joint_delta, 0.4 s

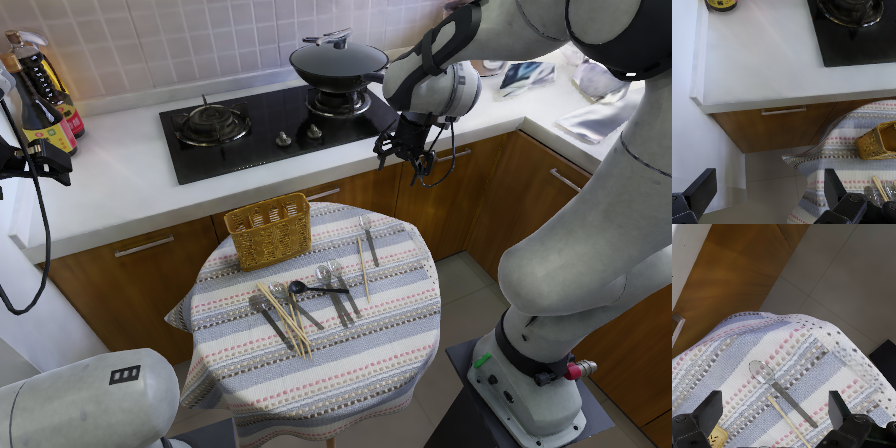R joints -4 0 6 -141 18 139 36, 478 -286 158, -1 19 -98, -74 -66 -12, 88. L joints 3 -65 7 -162 1 126 7, 351 391 412, 50 -3 -86, 1 -100 4, 87. Camera -197 92 791, 65 -21 -73, -30 -95 0

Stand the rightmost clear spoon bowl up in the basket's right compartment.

R638680477605371501326500
